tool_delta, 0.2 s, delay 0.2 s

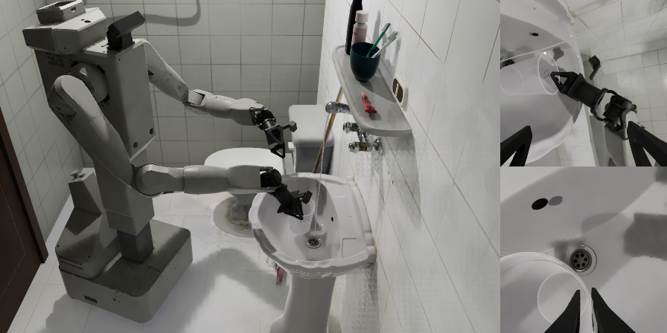R 196 1215 1430, 59 81 -6, -37 20 -91, 10. L 130 1054 1666, 36 27 -89, -17 -92 -34, 89. Camera 1368, 0 56 83, 100 0 0

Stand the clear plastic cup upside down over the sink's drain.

R507500471527499520493 L504502511490499491500
